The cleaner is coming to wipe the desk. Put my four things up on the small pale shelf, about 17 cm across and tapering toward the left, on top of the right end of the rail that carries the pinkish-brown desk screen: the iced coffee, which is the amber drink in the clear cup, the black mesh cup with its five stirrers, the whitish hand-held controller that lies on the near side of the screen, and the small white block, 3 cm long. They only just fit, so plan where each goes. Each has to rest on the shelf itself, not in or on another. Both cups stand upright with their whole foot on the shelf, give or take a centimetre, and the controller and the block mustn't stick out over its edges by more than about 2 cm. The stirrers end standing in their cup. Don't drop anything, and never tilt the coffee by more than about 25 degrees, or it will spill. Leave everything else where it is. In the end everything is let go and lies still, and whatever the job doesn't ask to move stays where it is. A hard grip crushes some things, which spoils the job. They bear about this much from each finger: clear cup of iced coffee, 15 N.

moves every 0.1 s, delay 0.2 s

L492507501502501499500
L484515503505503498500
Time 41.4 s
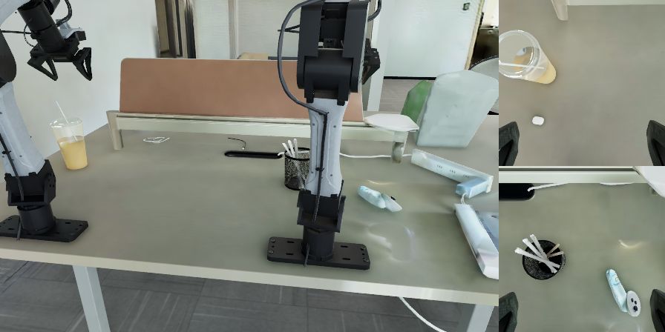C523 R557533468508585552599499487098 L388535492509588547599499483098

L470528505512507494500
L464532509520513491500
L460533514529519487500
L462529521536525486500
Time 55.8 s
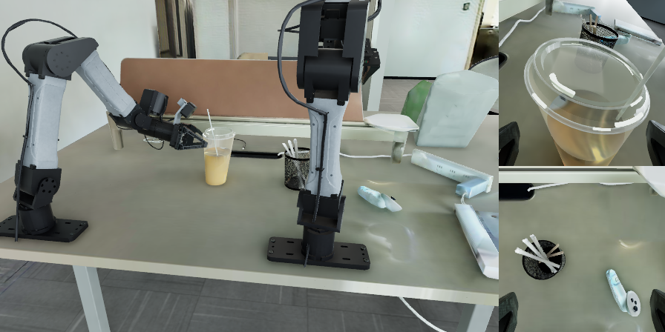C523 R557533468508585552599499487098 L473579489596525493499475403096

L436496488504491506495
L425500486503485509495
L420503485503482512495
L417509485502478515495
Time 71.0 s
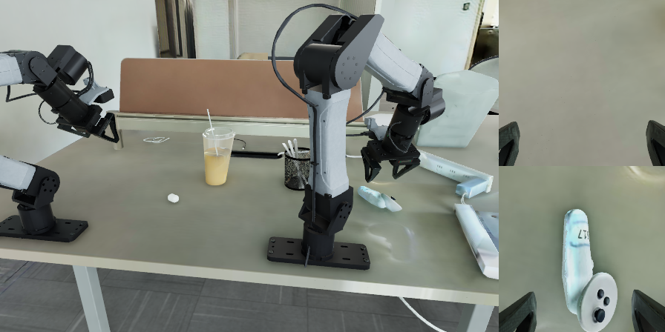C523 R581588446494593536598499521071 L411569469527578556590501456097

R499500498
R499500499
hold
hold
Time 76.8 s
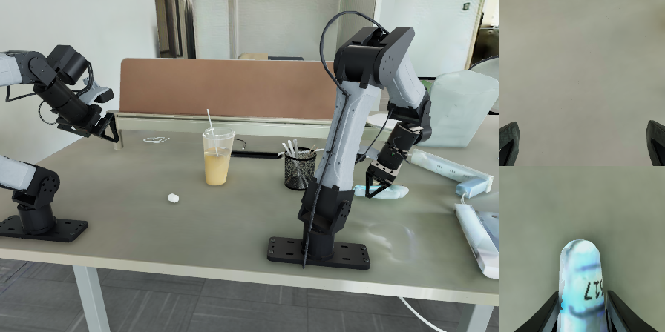C523 R581604454470594517550500587034 L411569469527578556590501456097

hold
hold
hold
hold
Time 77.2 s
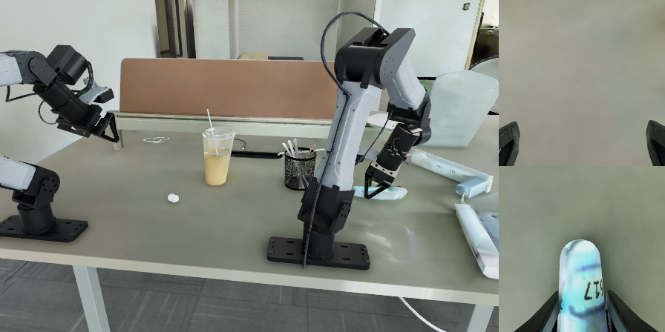C523 R580605454468593518549500587034 L411569469527578556590501456097

R499500499499500500521
R499500499499500500521
R500500499499500500514
hold
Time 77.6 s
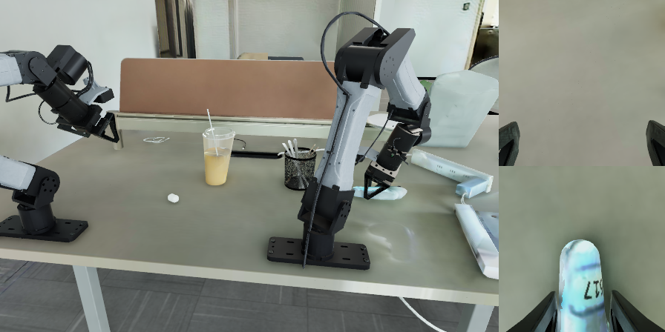C523 R580605454468593518549500587053 L411569469527578556590501456097

hold
hold
hold
hold
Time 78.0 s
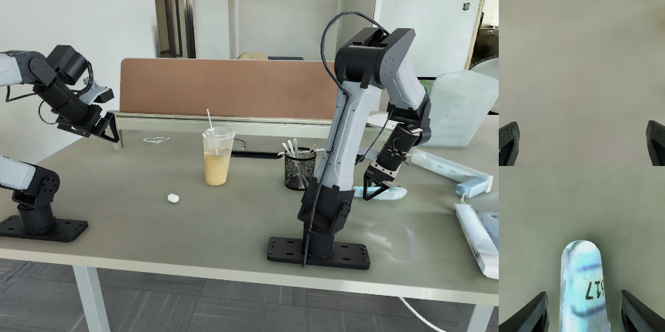C523 R580605454468593517549501587054 L411569469527578556590501456097

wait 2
R505490497
R509481495500501500500
R512472495501508500500
R512466495501515500500
R507467497502532501506
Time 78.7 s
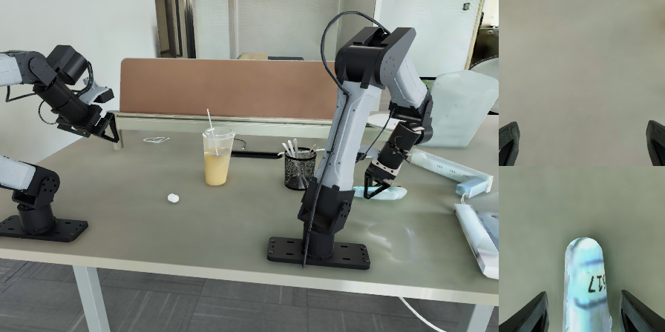C523 R582602453467593517551502586054 L411569469527578556590501456097

R503468500504546501506
R501473504505557502507
R500479506506561502500
R505482511508563501505
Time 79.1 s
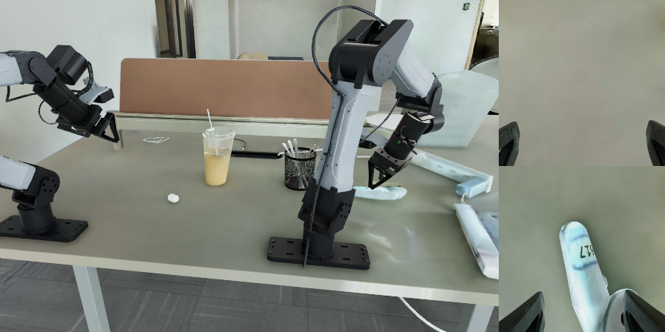C523 R582594452473593525573502568060 L411569469527578556590501456097

R509483512509563500500
R511482514509563498500
R512483514509562496500
R512484513508561495505
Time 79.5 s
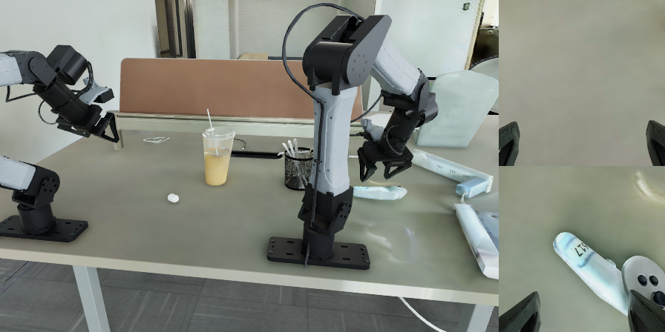C523 R579590453493592539600503509066 L411569469527578556590501456097

R513485512508561494505
R513486511508562493500
R513486510509562491500
R513487508509562490500
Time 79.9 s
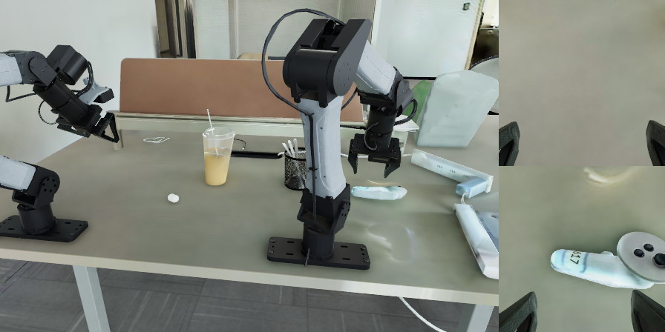C523 R578588456516592536591501458070 L411569469527578556590501456097

R513487507509562489500
R513487506509562488500
R512488505508561488500
R511487506508560487500
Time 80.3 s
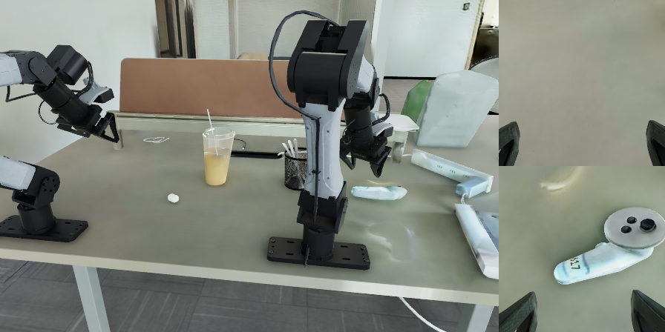C523 R577588459536591522557497418070 L411569469527578556590501456097

R509487505507559486500
R506491503506558486500
R504494501505557486500
R504497497504551487500
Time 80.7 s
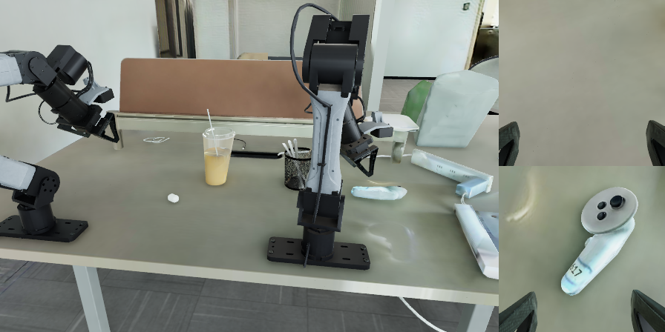C523 R578588462548588499508494401070 L411569469527578556590501456097

R505499494503545487500
R506496493503530489500
R506494495503518490500
R506491498503509492500
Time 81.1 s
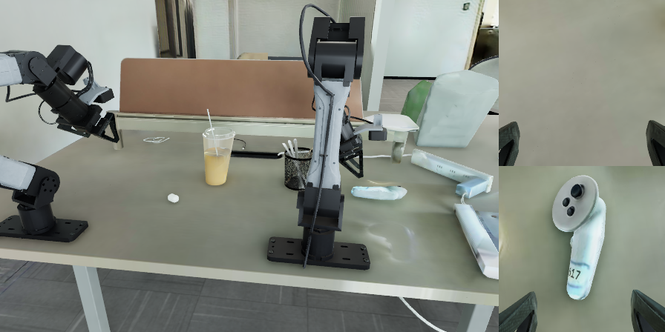C523 R578590462548585476464494407070 L411569469527578556590501456098

R506491501502504493500
R507492503502502493500
R507492504501500493500
R506494504501500495500
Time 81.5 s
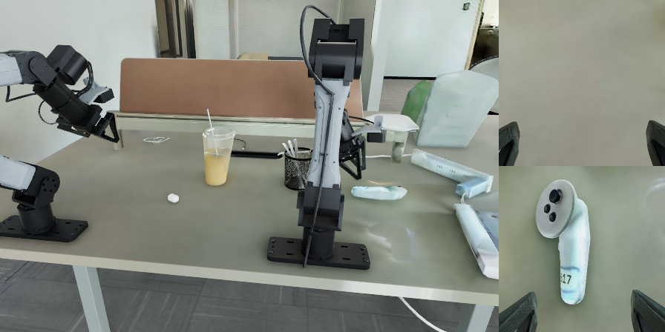C523 R579589460548584473457496410070 L411569469527578556590501456098

R504495503501499496500
R502498501
hold
hold
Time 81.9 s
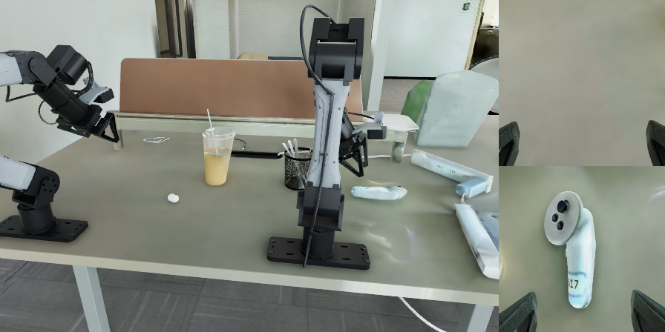C523 R580588461552581474457499410070 L411569469527578556590501456098

hold
hold
R504510498
R509518495
R515529492
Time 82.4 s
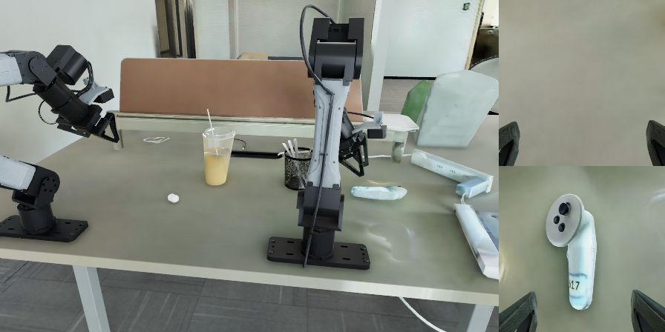C523 R580588461552581474457499410070 L411569469527578556590501456098

R520534493501498501500
R521534496
R520532499
R516527502
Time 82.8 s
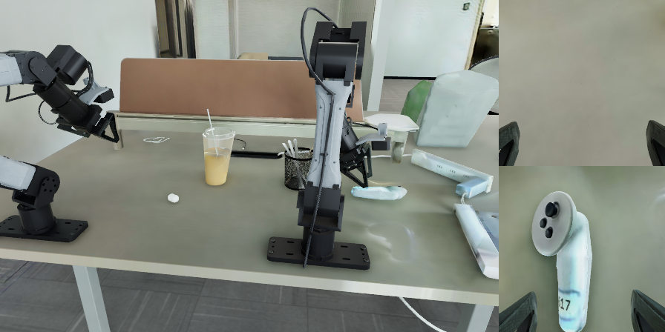C523 R584596457551581473457498410070 L411569469527578556590501456098

R514522502
R510514503501499499494
R507509502500499499494
R504506501500499500487
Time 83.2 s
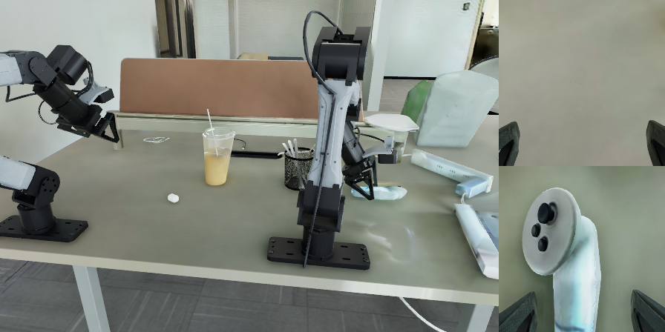C523 R587602457552582475458499409069 L411569469527578556590501456098

R503505500499500500487
R503505499499500500487
R503505498499500501487
R502504498499500501487
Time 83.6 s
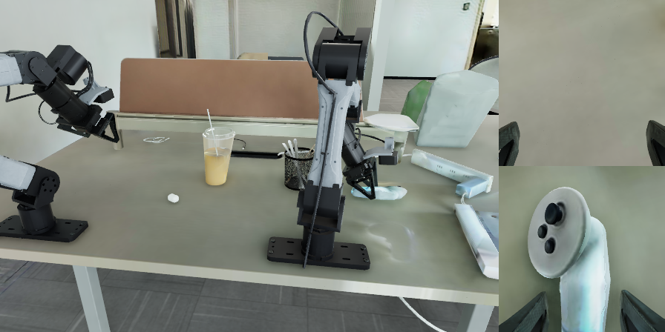C523 R588603457553582476459500409050 L411569469527578556590501456098

R501503498499500501487
R500503499500500500487
R499502499500500500487
R499502499500500500494
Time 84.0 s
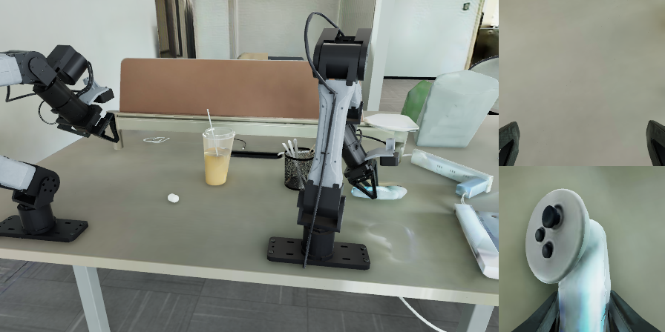C523 R589604457552581475458499409035 L411569469527578556590501456098

R499502499500500500494
R499502499500500501494
R499502499500500501504
R499502500
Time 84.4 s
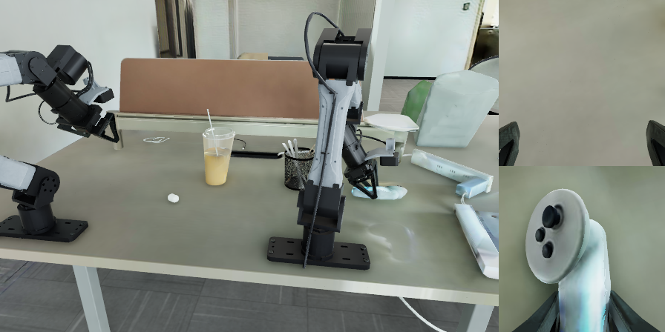C523 R589604457553581475459499409035 L411569469527578556590501456098

R499502499
R499502500
R499502499
R499502500
R499502499
R499502499
R499502499
R498502500
R498502500
R498502499
R500490501
R501478503500499501500
R506456513500489501500
R512435524500479501500
R519421535503468499500
R522417539503461499500
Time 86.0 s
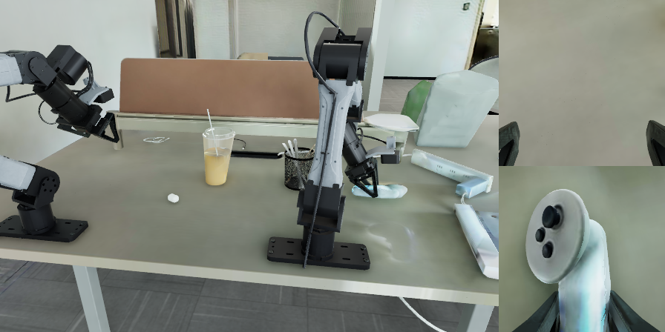C523 R589599459552582477466496406035 L411569469527578556590501456098

R521425537501457499500
R520433539499454499500
R519438542500452499500
R519437546503451499500
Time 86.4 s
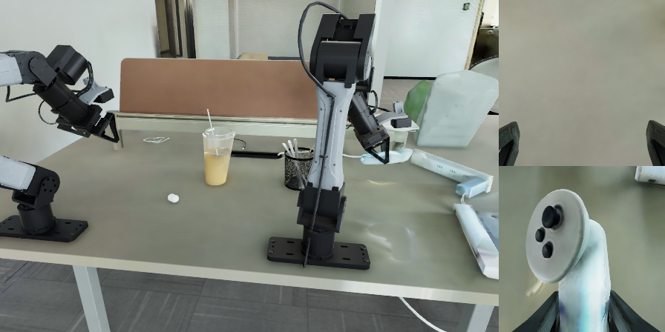C523 R595580470556583498501497400035 L411569469527578556590501456098

R519437550505450498500
R519438555507450498500
R517446560506449498500
R514454564505449499500
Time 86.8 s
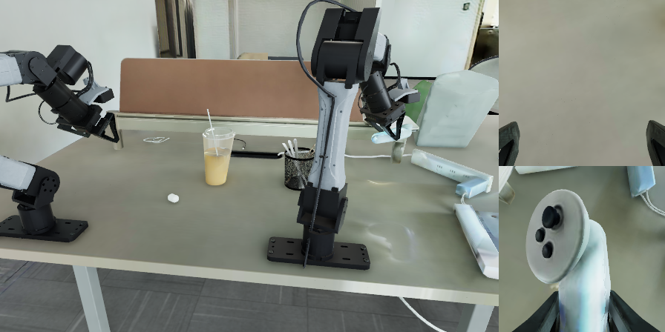C523 R601566481550584521544497410035 L411569469527578556590501456098

R508464570504449499500
R502469574505450499500
R493478573506454499500
R485485568506459500500
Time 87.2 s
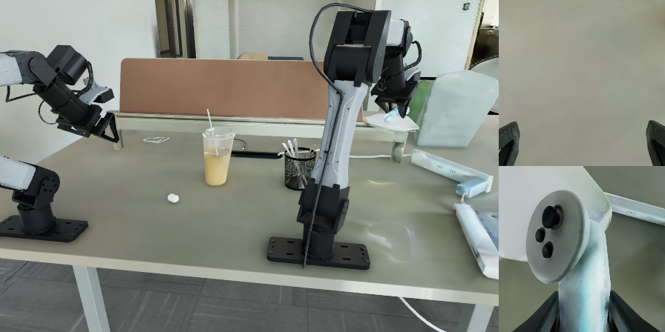C523 R607560496536585538575497434035 L411569469527578556590501456098

R482491551506469500500
R481493540506476500500
R482487525507484500500
R488479519508490499500
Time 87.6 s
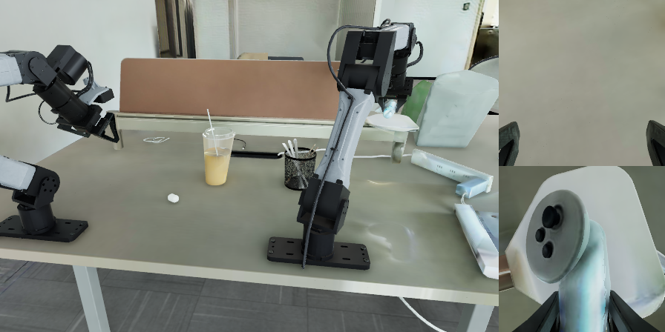C523 R606564514519586547594498465035 L411569469527578556590501456098

R492473515509493499500
R493471515510495498500
R493474514510496499500
R493476513509496499500
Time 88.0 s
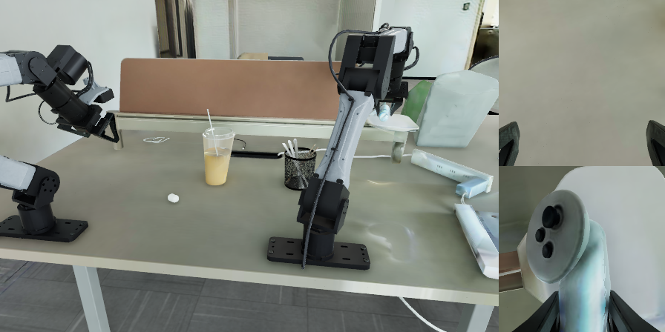C523 R605565515516587547596499471035 L411569469527578556590501456098

R494477512509497499500
R496478511508498498500
R498483507506499498500
R500486503504500498500
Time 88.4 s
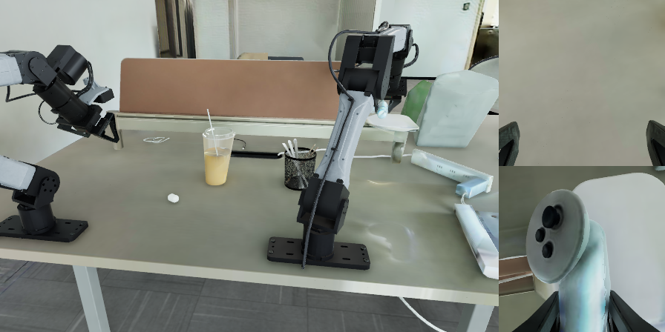C523 R603562517513585551596501473035 L411569469527578556590501456098

R501488500503500498500
R501489499
R501491498
R501494498
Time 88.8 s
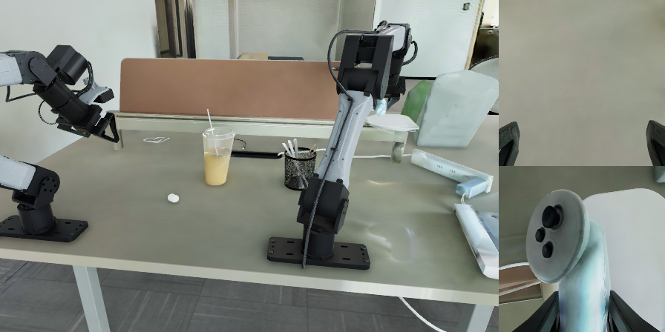C523 R603560519514583554597501474035 L411569469527578556590501456098

R501498498
R501502499
R501505499
R501505499
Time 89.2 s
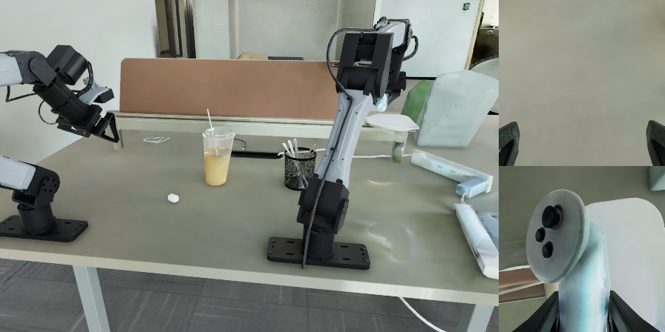C523 R603557518515582556597500474035 L411569469527578556590501456098

R501505499
R501505499
R501505499
R501505499
R500505499
R500505499
R504511498498501501500
R509517497498502501500
R508523498498503501500
R508526499
R507521500
R506511502502502498500
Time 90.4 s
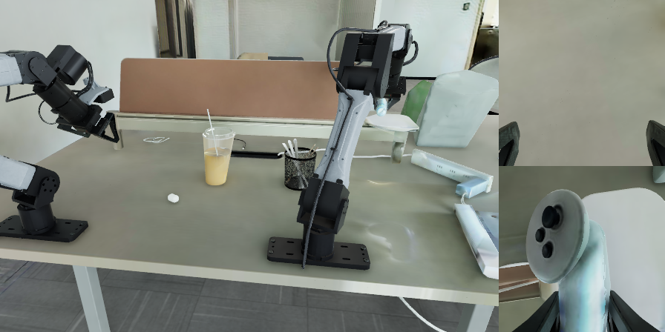C523 R603565518513584552596501474035 L411569469527578556590501456098

R506501503504502497500
R504502500502502498500
R503501499
R503501498
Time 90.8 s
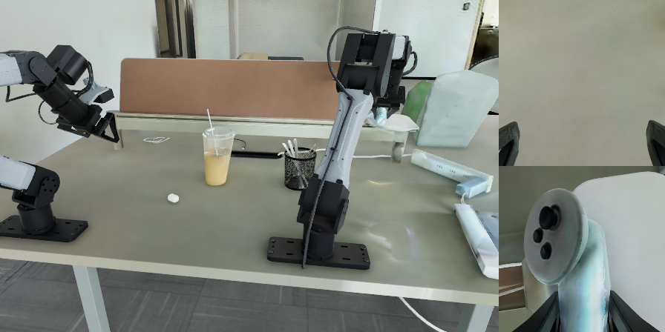C523 R604568518514583554596501474035 L411569469527578556590501456098

R503501498
R503501498
R503501498
R503501498
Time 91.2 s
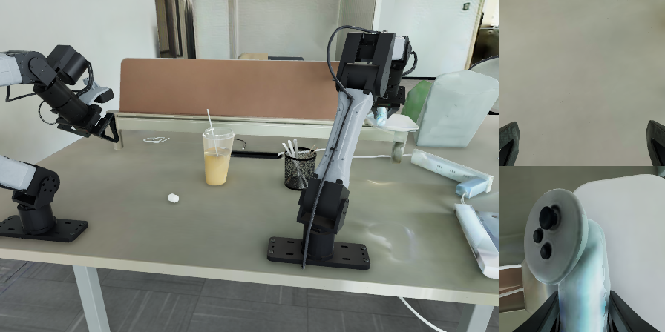C523 R604568519515583554596500473035 L411569469527578556590501456098

R502502498
R502501498
R501501498
R501501498
R501501498
R500502498
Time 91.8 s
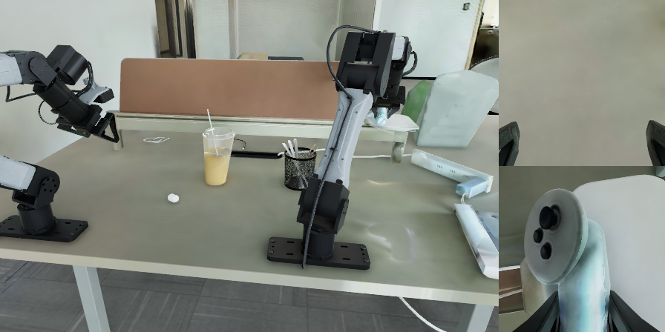C523 R604568519515583554596500473035 L411569469527578556590501456098

R500501498
R500501498
R500501498
R500501498
R500501498
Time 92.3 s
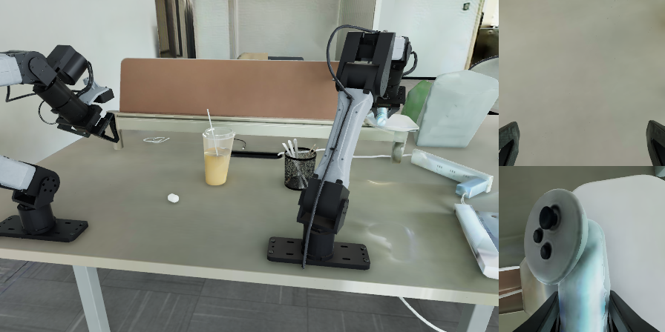C523 R604568519516582554596500472035 L411569469527578556590501456098

hold
R500501499500500500520
R499501499500499500520
R498500500500499500513
R498497502
R497496503
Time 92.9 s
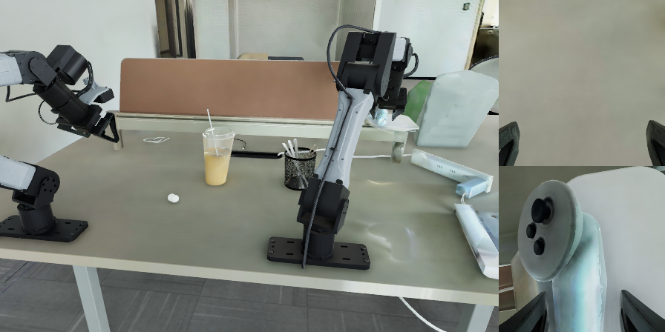C523 R605570517516583553596500471054 L411569469527578556590501456098

R498496503
R498496503
R499497502
R499497502
R500497502
R500498502
R500498502
R500498502
R500498502
R500499501
hold
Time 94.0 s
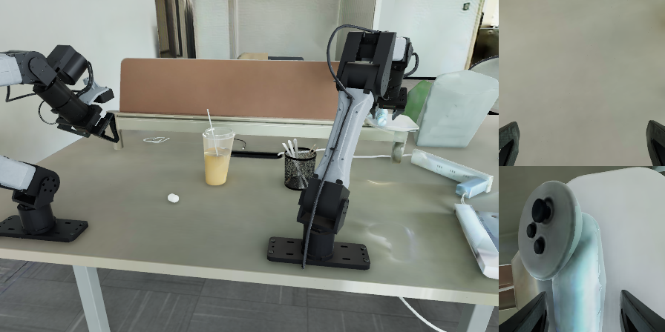C523 R605569517516583553596500471054 L411569469527578556590501456098

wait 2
R497492493
R495483486
R488477476500499501500
R482478467499498501500
R473487458498496502500
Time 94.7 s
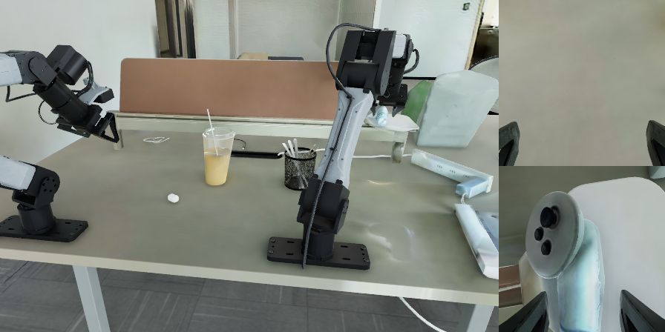C523 R604563516517581556596499472054 L411569469527578556590501456098

R469495455497494502500
R456502454497491502500
R447504457499488501500
R436508458500484501500
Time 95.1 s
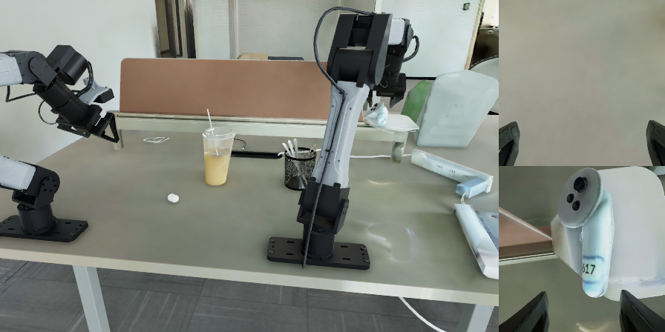C523 R594556502514581557597499477054 L411569469527578556590501456098

R428510462502481501500
R423514468503479501500
R422518471503478501500
R421521474502478501500
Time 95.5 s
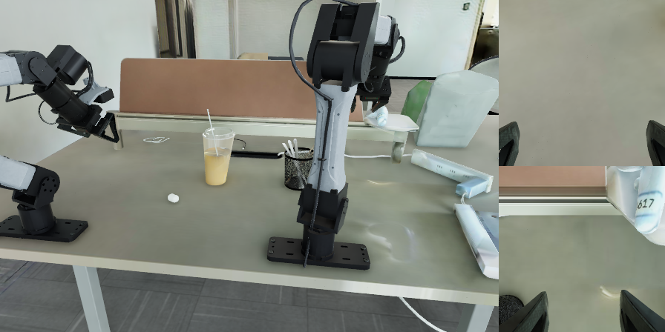C523 R572556486504580560600499493054 L411569469527578556590501456098

R421523476502477501500
R421525478502477502500
R422526478502478502500
R423528480501478502500
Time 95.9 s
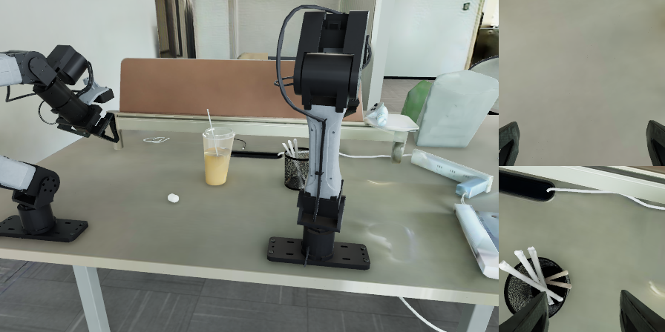C523 R546560476489577563598499519054 L411569469527578556590501456098

R424528481501480503500
R429528483501482503500
R433528484501484502500
R433528485501486502500
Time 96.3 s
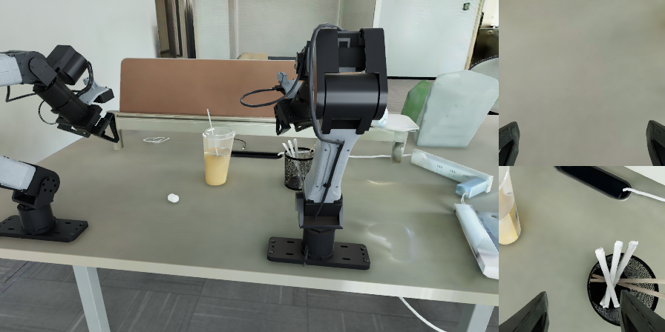C523 R522566468471574560590499544054 L411569469527578556590501456098

R432529485501486502500
R430530485501487502500
R430532486501488502500
R429534487501490502500
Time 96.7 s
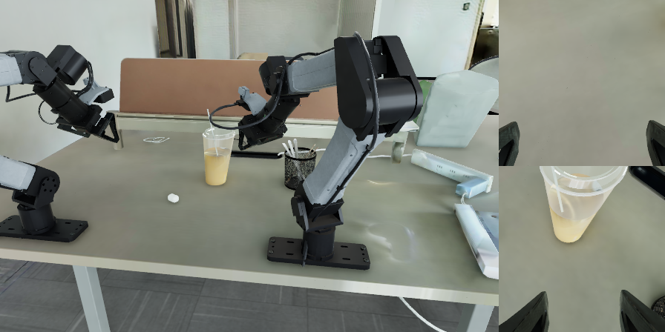C523 R495573459453572552574500567054 L411569469527578556590501456098

R429535486502492502500
R435533487502494502500
R440532489503496502500
R455529494502499502500
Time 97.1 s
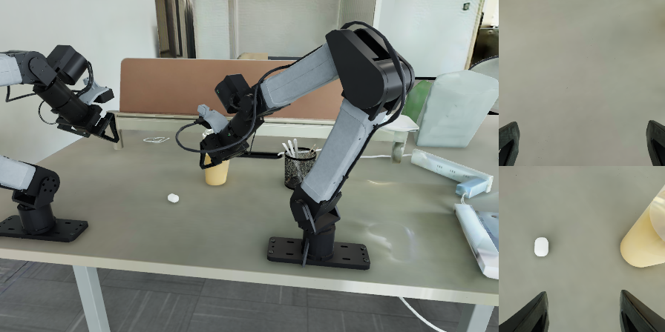C523 R471583450443571541559501581054 L411569469527578556590501456098

R466527498502501502500
R482518503502504502500
R493512505502504501500
R500510504501504500500
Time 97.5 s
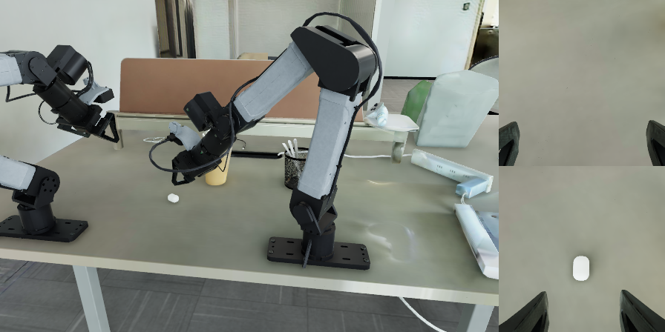C523 R459589447440570539555501584054 L411569469527578556590501456098

R503512502500504498500
R504514501499503497500
R505516500498503496500
R505515499498502497500
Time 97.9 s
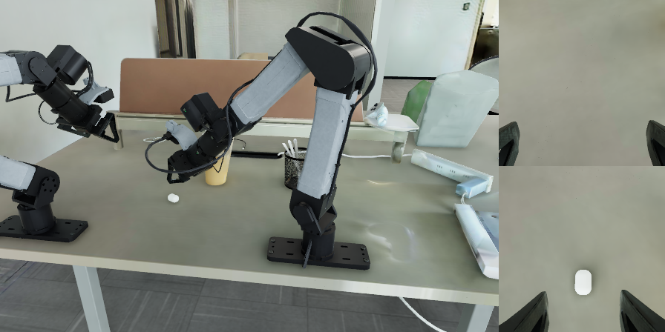C523 R457588448438566542556500583054 L411569469527578556590501456098

R504512498498502497500
R502505499
hold
hold
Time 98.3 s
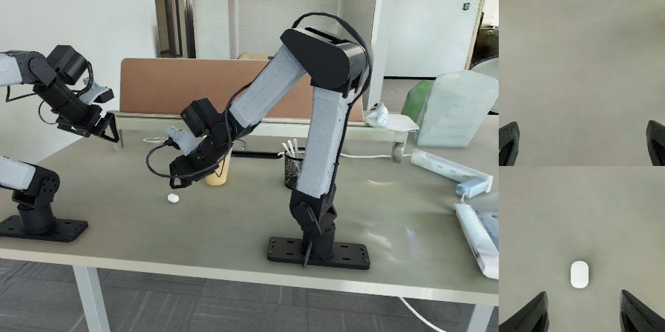C523 R458592448441569542558500582054 L411569469527578556590501456098

hold
R494505502
R489511505
R484520507
R481521511501501502500
